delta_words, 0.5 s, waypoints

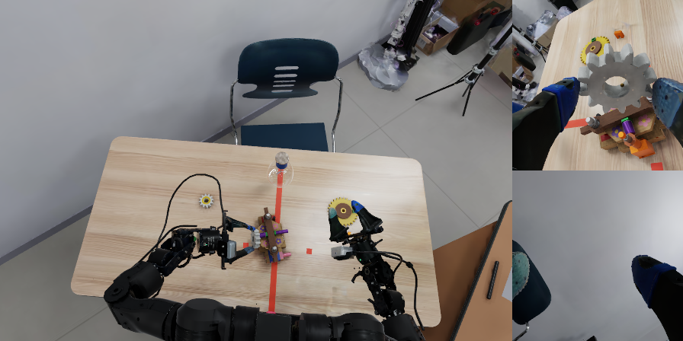R 235 911 340, -47 -37 80, 53 -85 -8, 73. L 0 1023 284, 95 28 13, -3 53 -85, 52. Camera 1249, 1 90 44, 100 -1 0

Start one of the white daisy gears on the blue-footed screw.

R left 57 up 32 near 35 tipaway 26 ccw 22 tipright 27 open 1 L right 82 up 80 near 25 tipaway 19 cw 20 tipright 25 close 41
